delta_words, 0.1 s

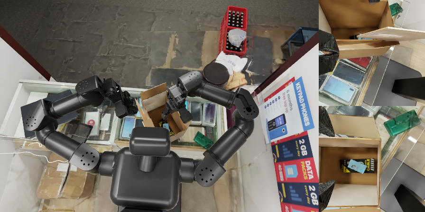R 94 1022 356, 2 100 -6, -88 -1 -48, 82. L -124 977 359, 35 93 -12, -89 29 -34, 0. Camera 1289, 1 93 38, 100 -1 0

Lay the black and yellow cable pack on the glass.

R left 13 down 8 near 8 tipnear 1 close 1 L left 12 down 9 away 5 ccw 1
